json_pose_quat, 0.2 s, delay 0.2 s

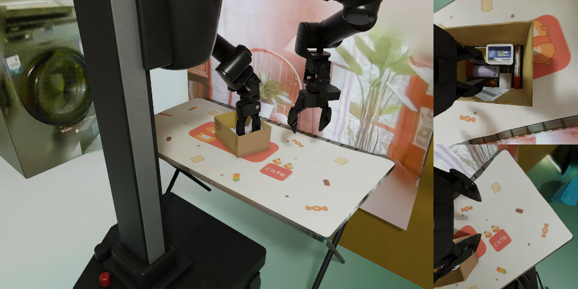R 347 -295 125, 0 0 -100, -79 62 0, 92. L 327 -56 35, 6 -2 -100, 93 -37 6, 43. Camera -644 -723 672, 66 57 -50, 65 -76 0
{"right": {"position": [0.347, -0.295, 0.125], "rotation": [0.001, -0.437, 0.900, 0.002], "gripper": 0.092}, "left": {"position": [0.327, -0.056, 0.035], "rotation": [0.024, 0.827, 0.562, 0.020], "gripper": 0.043}}

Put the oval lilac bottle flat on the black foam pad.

{"right": {"position": [0.347, -0.294, 0.126], "rotation": [0.001, -0.436, 0.900, 0.002]}, "left": {"position": [0.326, -0.057, 0.055], "rotation": [0.023, 0.827, 0.562, 0.019], "gripper": 0.042}}
